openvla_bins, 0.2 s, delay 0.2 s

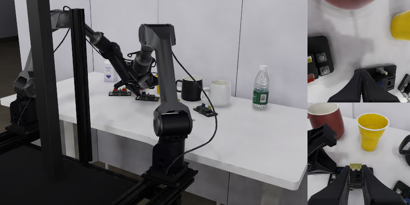R -20 -74 1566, 16 18 97, 98 7 -17, 16. L -69 -41 1631, 50 80 35, 87 -43 -26, 0. Camera 500, 0 -95 -32

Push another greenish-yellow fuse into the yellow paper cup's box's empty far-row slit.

130 138 133 130 130 128 0 128 128 128 128 128 128 0
